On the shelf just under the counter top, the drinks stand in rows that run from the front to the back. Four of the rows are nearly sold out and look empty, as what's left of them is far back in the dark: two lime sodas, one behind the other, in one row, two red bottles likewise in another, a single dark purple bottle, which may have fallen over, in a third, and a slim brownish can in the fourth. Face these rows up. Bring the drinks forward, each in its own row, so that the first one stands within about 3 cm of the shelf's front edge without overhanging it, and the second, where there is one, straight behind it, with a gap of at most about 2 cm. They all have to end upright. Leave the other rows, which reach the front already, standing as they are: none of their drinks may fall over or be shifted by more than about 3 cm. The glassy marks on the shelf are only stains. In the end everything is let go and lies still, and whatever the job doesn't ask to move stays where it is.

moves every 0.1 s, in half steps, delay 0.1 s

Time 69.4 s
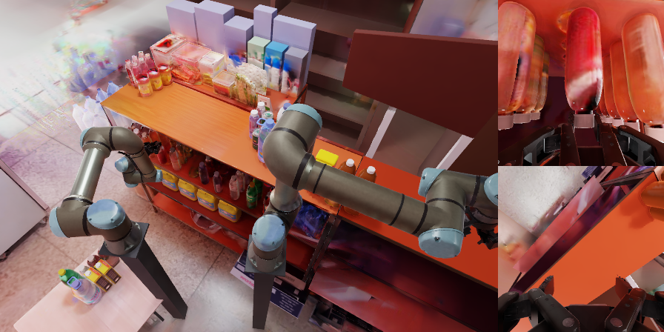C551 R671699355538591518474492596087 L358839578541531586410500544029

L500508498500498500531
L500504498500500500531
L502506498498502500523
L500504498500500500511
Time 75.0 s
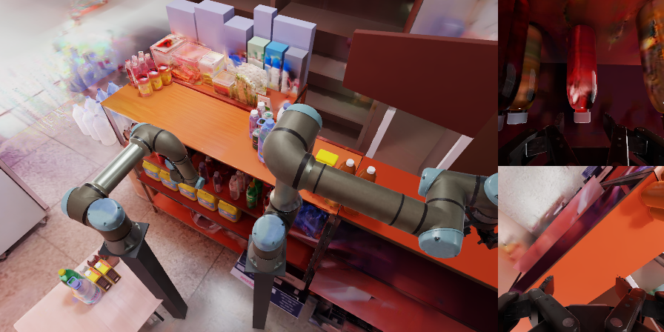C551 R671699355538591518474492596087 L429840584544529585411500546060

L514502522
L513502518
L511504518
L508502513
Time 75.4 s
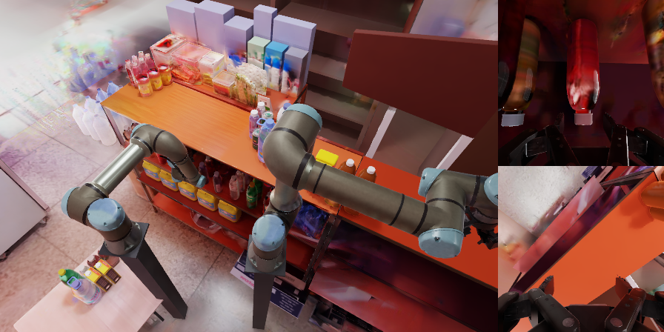C551 R671699355538591518474492596087 L431840587544529585411500546060

L506502513
L506502511
L506502513
L506502511
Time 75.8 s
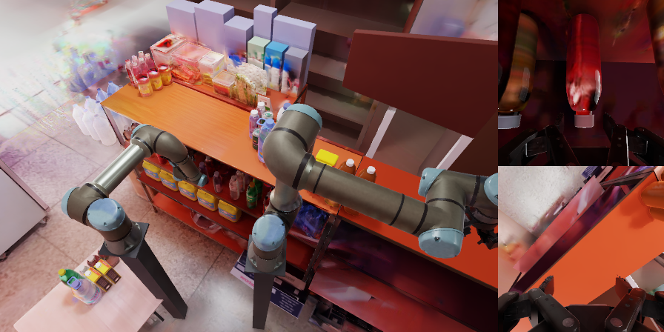C551 R671699355538591518474492596087 L433841590544529585411500546060

L504500512
L503500508
L503500506
L503502506
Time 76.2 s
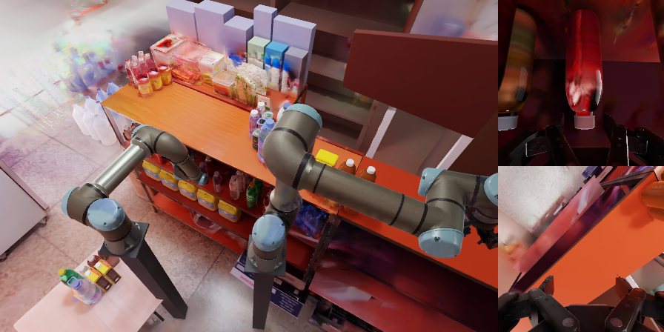C551 R671699355538591518474492596087 L434841591544529585411500546060

L503502508
L503502506
L501500504500500500460
L500500502500500500460
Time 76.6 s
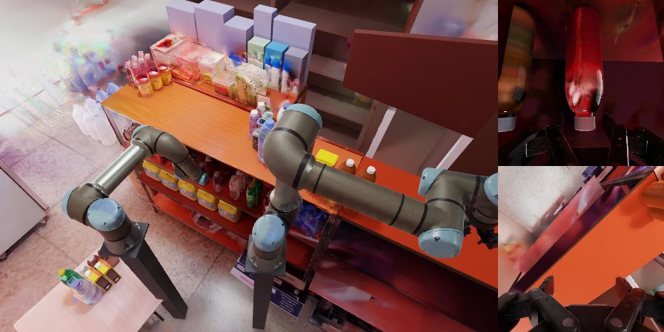C551 R671699355538591518474492596087 L434841592544529585411500546060

L500500500500500500460
L500500500500500500460
L500500500500500500471
L500500500500500500471
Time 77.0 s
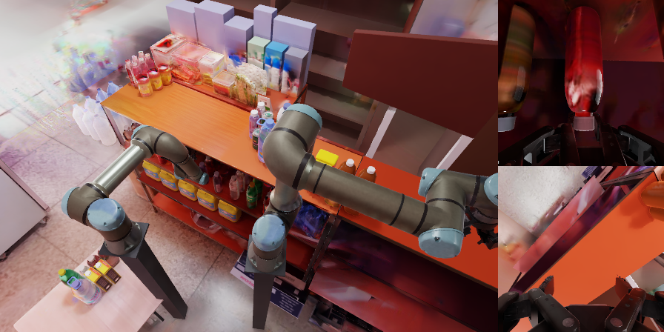C551 R671699355538591518474492596087 L434841592544529585411500546030

L500500500500500500471
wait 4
L500488500
L500476500
L500476500
L500482502
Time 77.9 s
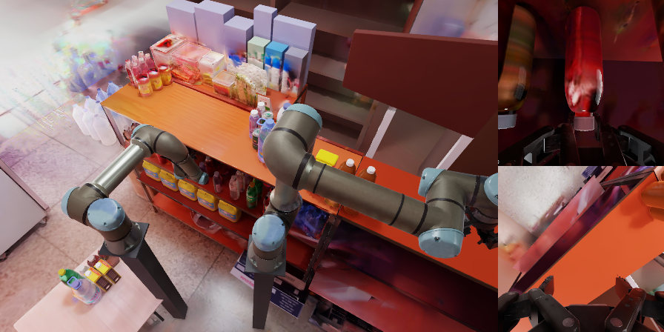C551 R671699355538591518474492596087 L434840592544530585411500546029

L500494502
L500494502
L500492502
L500494502
L500494502
hold
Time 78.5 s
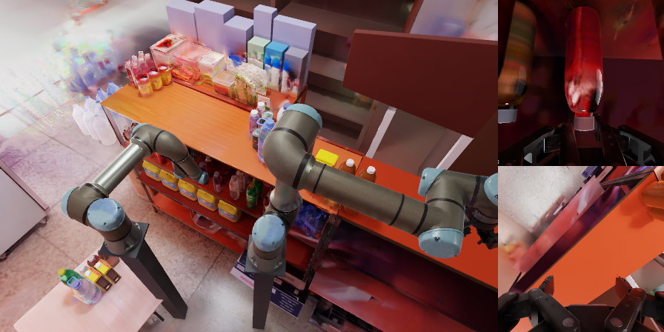C551 R671699355538591518474492596087 L434838592544529585411500546029

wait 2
L487502486
L460504444500504500490
L427506393500506500490
L407498357500508500490
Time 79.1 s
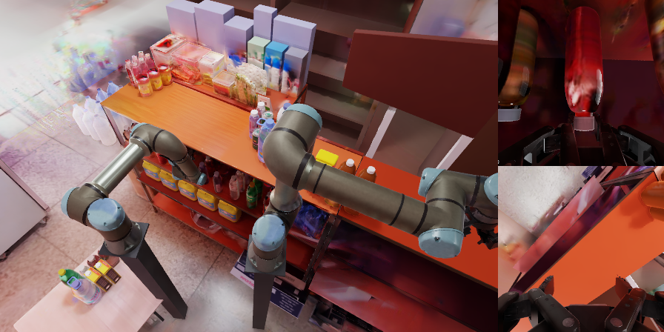C551 R671699355538591518474492596087 L430839586545529584412500547029

L413488358500506500490
L438486395
L471492448
L492498487
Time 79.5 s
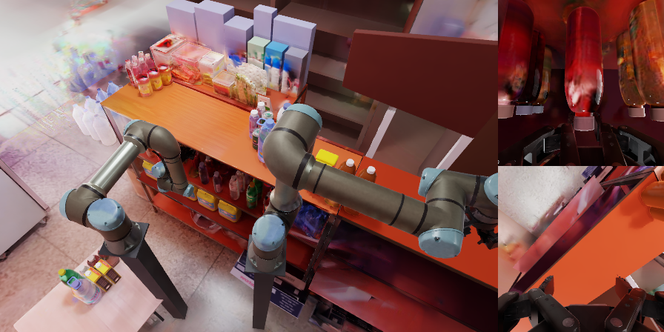C551 R671699355538591518474492596087 L417837564548529583414500550029

hold
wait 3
L500506500
L502512500
L502516498
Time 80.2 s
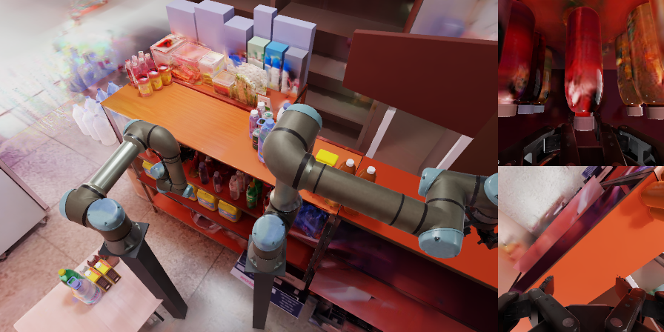C551 R671699355538591518474492596087 L416837564548529583414500550029

L502516498
L504514497
L504512497
L504510497
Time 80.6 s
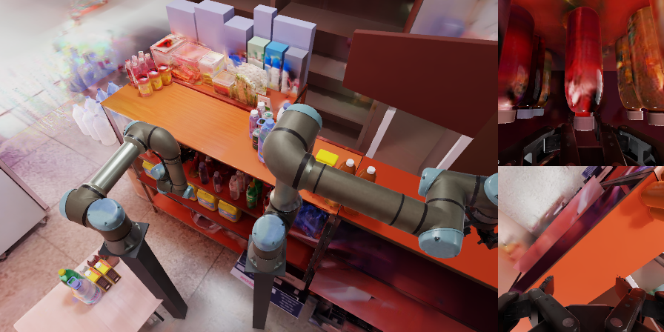C551 R671699355538591518474492596087 L416839564548529583414500550029

L502508498
L502508498
L502510498
L502508498
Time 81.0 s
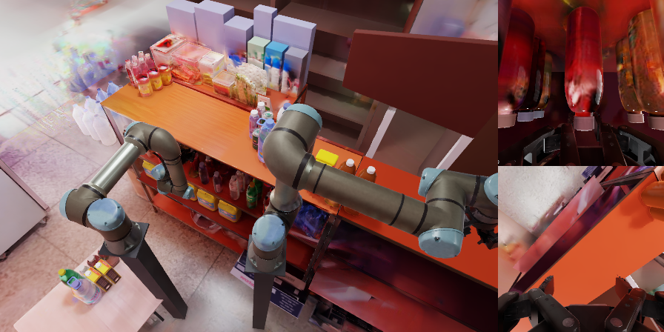C551 R671699355538591518474492596087 L416840564548529583414500550029

L502504498500502500531
L502504498500502500531
L502502500500502500531
L500502500500500500523
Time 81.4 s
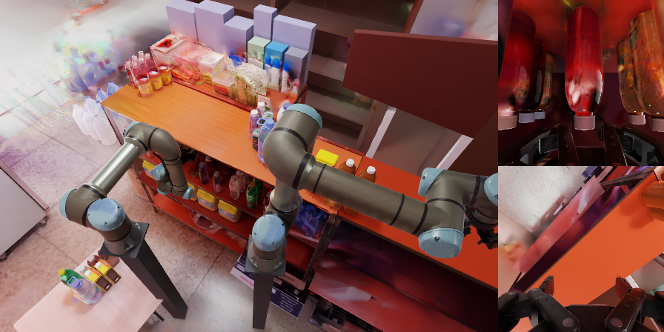C551 R671699355538591518474492596087 L417841564549529582414500551043

L500504498500500500511
hold
hold
hold
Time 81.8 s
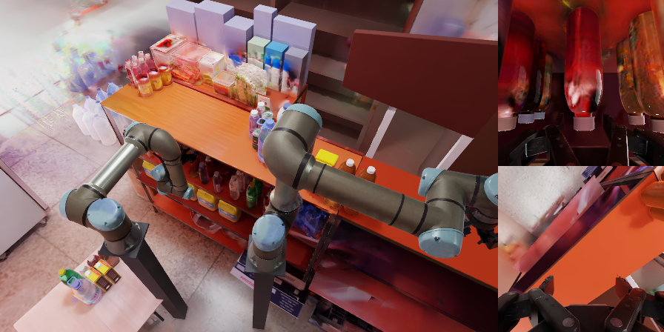C551 R671699355538591518474492596087 L416841563549529582414500551060

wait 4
L497492494
L494484489
L494484491
L498490498
L498496502
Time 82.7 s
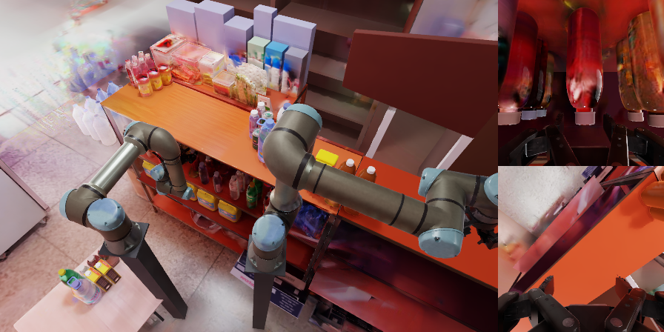C551 R671699355538591518474492596087 L416840562549529582414500551060

hold
hold
hold
hold
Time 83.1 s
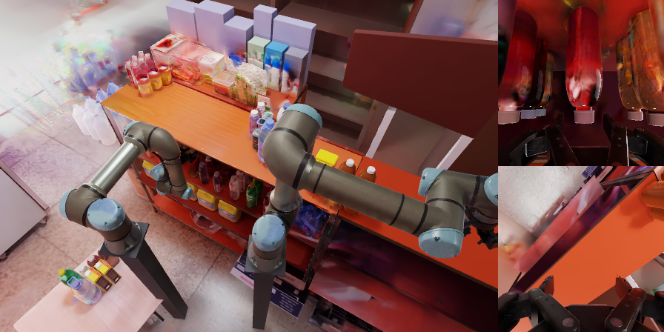C551 R671699355538591518474492596087 L416839562549529582414500551060

hold
L479498473498504500500
L434490412498512500500
L401478354498520500500
L409474359500518500500
L455482422500510500500
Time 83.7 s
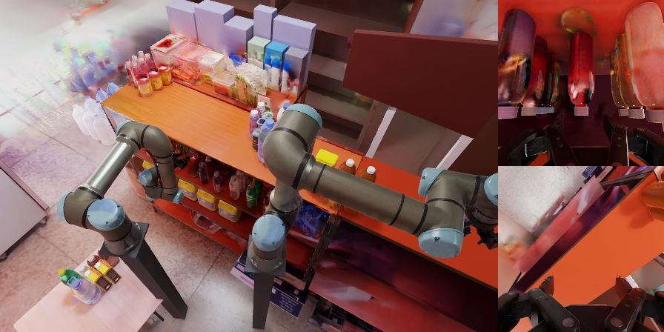C551 R671699355538591518474492596087 L404837546555530578418500558060

L488494478
hold
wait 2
L484504515
L438516551500494502500
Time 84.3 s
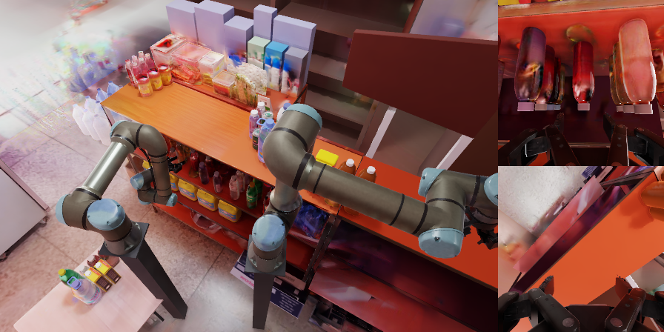C551 R671699355538591518474492596087 L401835540557530577420500560060

L368528597498490502500
L308530623498486502500
L273522619498486500500
L282510591500486500500
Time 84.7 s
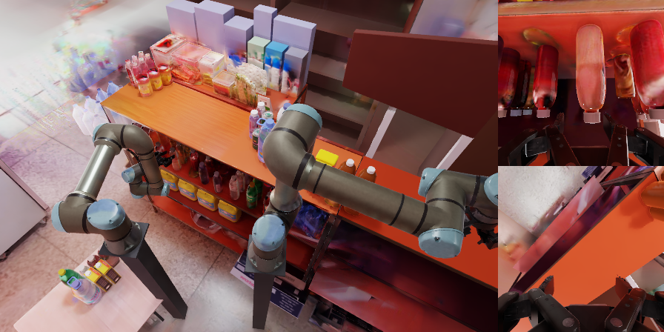C551 R671699355538591518474492596087 L377839556552531580416500555060

L339504555500490500500
L423502523
L480504503
hold
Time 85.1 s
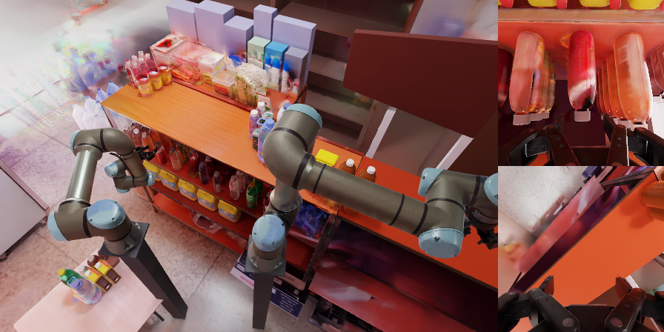C551 R671699355538591518474492596087 L351840566548531582414499550060

hold
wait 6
L506500511
L512502522
L517502530
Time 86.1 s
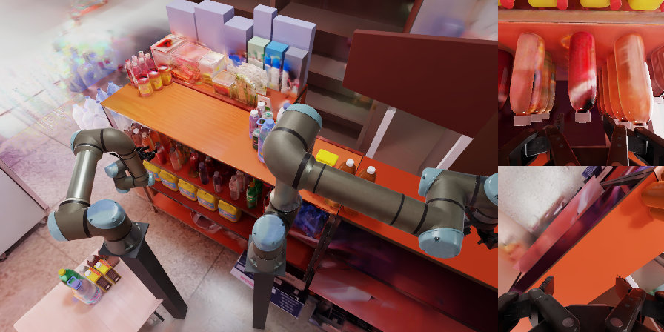C551 R671699355538591518474492596087 L352840567548531582414499550060

L514502526
L514502524
L512502522
L512502520
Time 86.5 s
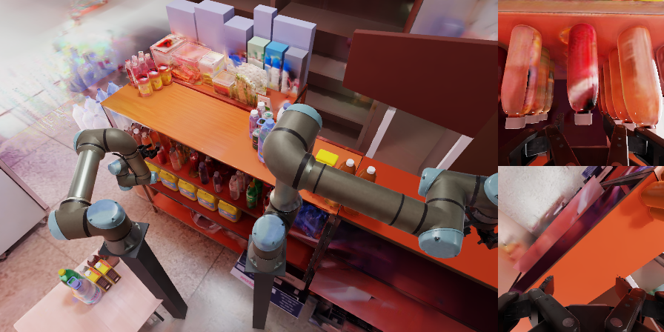C551 R671699355538591518474492596087 L354841572548531582414499550060

L509500515
L508502513
L506502513
L507502515
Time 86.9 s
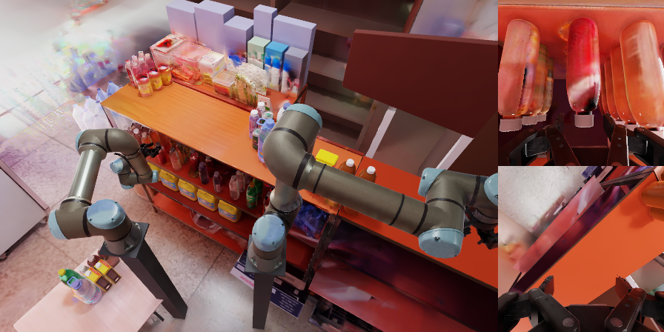C551 R671699355538591518474492596087 L356841574548531582414499550060

L506500513
L506500511
L505500507
L503500508
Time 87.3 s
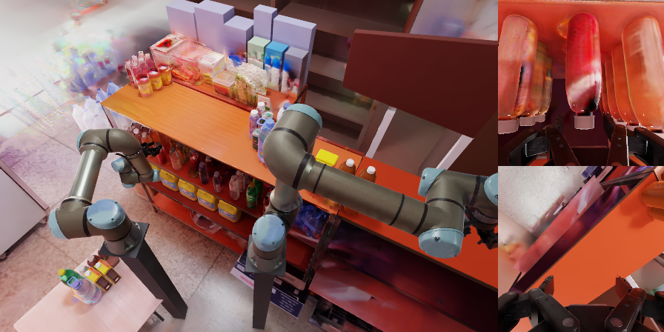C551 R671699355538591518474492596087 L357841576548531582414499550060

L505500507
L504500510
L503500508
L501500504500500498460
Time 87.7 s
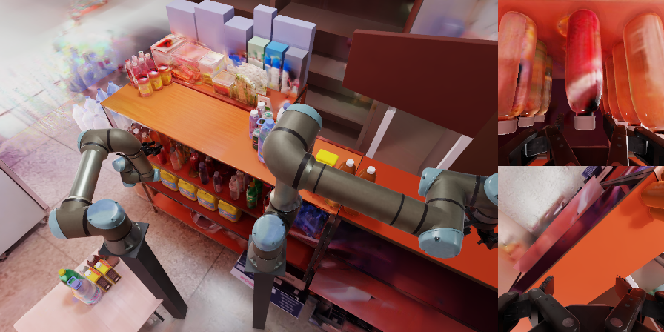C551 R671699355538591518474492596087 L358841577548531582414499550060

L500500502500500498460
L500500500500500500460
L498500500500500500460
L500500500500500500471
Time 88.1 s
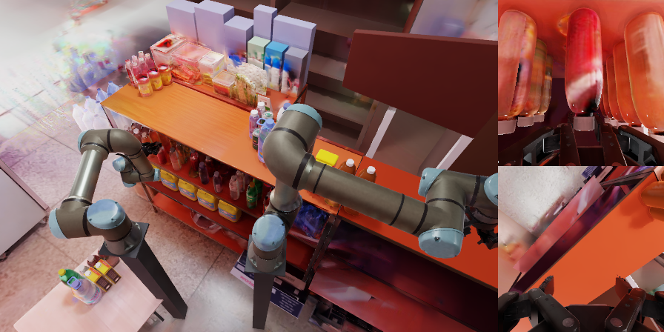C551 R671699355538591518474492596087 L358841578548531582414500550030

L500500502500500500471
L500500500500500500471
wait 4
L500488500
L500476500
L500476500
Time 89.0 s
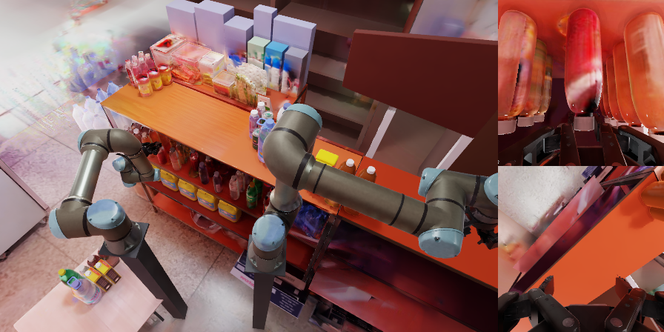C551 R671699355538591518474492596087 L358841578548531582414500550029

L498484502
L498494502
L498496502
L498496502
L500496502
L500496502
L500496502
hold
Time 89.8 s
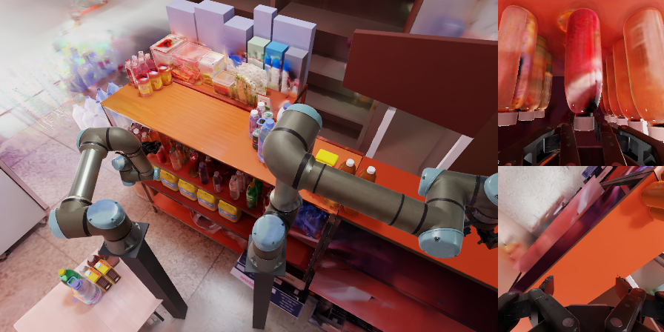C551 R671699355538591518474492596087 L358838578548531582414500550029

hold
hold
L488500478500498500490
L466496431500494500490
L446492385500490500490
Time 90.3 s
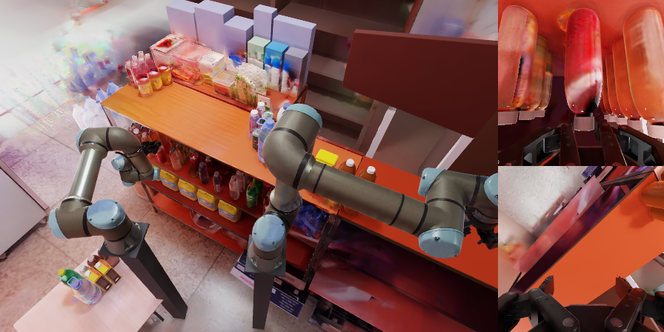C551 R671699355538591518474492596087 L357838576547531583413500550029

L453490390500490500490
L476494439
L493498483
hold
